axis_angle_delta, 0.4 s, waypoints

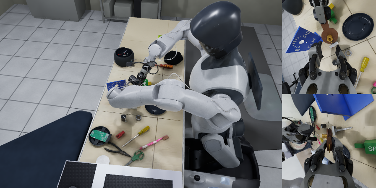R 445 -67 143, 41 60 -69, -12 -72 -69, 15. L 465 31 149, -12 -69 -71, -87 42 -26, 41. Camera 291 835 1122, 9 -64 -76, -99 -15 1

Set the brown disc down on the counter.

right position: 0.2 1.0 0.1; rotation: -0.48 0.43 -0.76 2.5; gripper: 0.0
left position: 0.0 0.1 -0.1; rotation: 0.97 -0.10 -0.24 0.4; gripper: 4.2
